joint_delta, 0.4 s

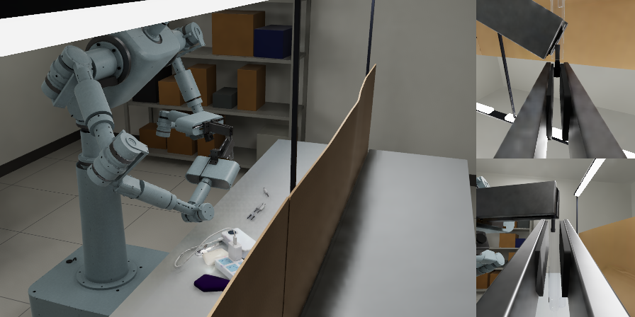R joints 5 56 -8 -79 32 -67 24, 388 -83 298, 9 88 47, 99 -10 1, 9. L joints 19 93 5 -105 61 82 104, 380 -68 337, 94 -35 -1, 35 94 -1, 5. Camera 1001 -1676 867, -32 88 -34, 94 34 0

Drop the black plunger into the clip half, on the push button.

R500499500500500500500494 L500500500500500500500513
